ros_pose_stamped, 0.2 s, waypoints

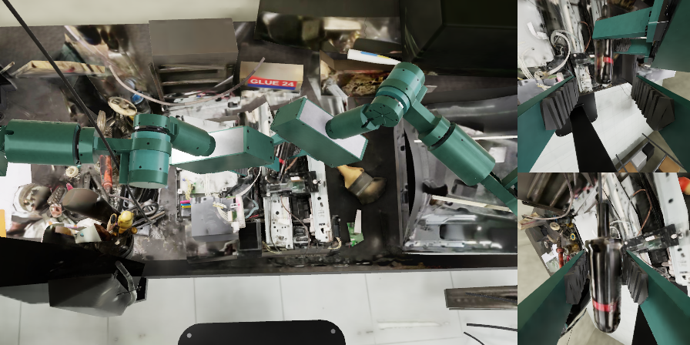R 478 -48 264, 18 49 -85, -33 -79 -52, 38. L 414 4 329, 10 -50 -86, -8 -86 50, 59. Camera 33 14 1331, 34 -1 -94, -3 -100 0
right_pose: {position: {x: 0.4782, y: -0.0478, z: 0.2637}, orientation: {x: -0.945, y: 0.185, z: -0.041, w: 0.267}}
right_gripper: {position: 0.0382}
left_pose: {position: {x: 0.4138, y: 0.0037, z: 0.3290}, orientation: {x: 0.963, y: -0.026, z: 0.060, w: 0.260}}
left_gripper: {position: 0.0592}

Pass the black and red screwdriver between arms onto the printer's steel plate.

right_pose: {position: {x: 0.4800, y: -0.0507, z: 0.2621}, orientation: {x: -0.947, y: 0.184, z: -0.047, w: 0.259}}
right_gripper: {position: 0.0000}
left_pose: {position: {x: 0.4209, y: -0.0160, z: 0.2938}, orientation: {x: 0.967, y: -0.023, z: 0.059, w: 0.247}}
left_gripper: {position: 0.0604}
